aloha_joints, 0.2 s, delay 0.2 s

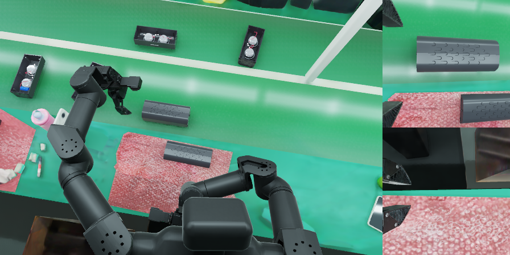R joints -60 -2 104 -107 -124 61 -72, 106 93 38, 1 10 -100, 100 -10 0, 35. L joints -82 44 -90 -47 17 -5 -78, 564 344 167, -2 -33 -94, -100 6 0, 108. Camera 61 56 1315, 34 2 -94, 10 -99 1
[-1.426, 0.765, -1.567, -0.821, 0.290, -0.092, -1.358, 1.00, -1.046, -0.035, 1.822, -1.871, -2.168, 1.070, -1.259, 0.32]

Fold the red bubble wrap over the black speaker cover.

[-1.426, 0.765, -1.567, -0.821, 0.290, -0.092, -1.358, 1.00, -1.030, -0.035, 1.830, -1.848, -2.120, 1.076, -1.224, 0.32]
